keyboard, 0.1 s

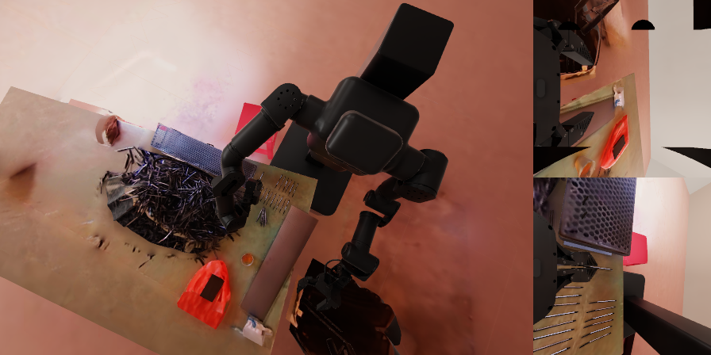R -45 1161 184, 19 77 61, 96 0 -29, 3. L 180 1032 -390, -54 54 -65, -78 -3 62, 108. Camera 1186, 0 98 18, 100 0 0

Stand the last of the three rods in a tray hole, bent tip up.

R> r1 x3
